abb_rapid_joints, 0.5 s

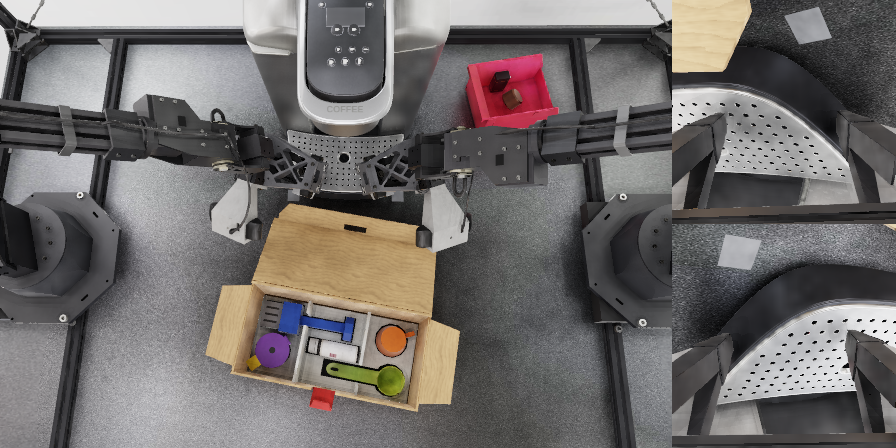R joints -15 11 32 -21 24 -107, 134 -57 49, 24 36 -90, -37 89 26, 63. L joints 18 10 36 12 20 120, 140 74 46, 21 -38 -90, 41 87 -27, 62. Camera -165 1 815, 27 2 -96, 1 -100 -2
T_ROB_R: MoveAbsJ [-14.8,10.7,32.1,-20.7,24.0,-107.0], vmax, fine, tool0;
T_ROB_R: g_MoveTo 63.0;
T_ROB_L: MoveAbsJ [17.8,9.8,36.2,11.8,20.0,119.8], vmax, fine, tool0;
T_ROB_L: g_MoveTo 62.0;

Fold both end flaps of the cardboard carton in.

T_ROB_R: MoveAbsJ [-13.9,10.3,31.0,-20.8,24.0,-106.5], vmax, fine, tool0;
T_ROB_R: g_MoveTo 61.9;
T_ROB_L: MoveAbsJ [16.7,8.5,35.9,12.3,19.7,119.5], vmax, fine, tool0;
T_ROB_L: g_MoveTo 61.7;
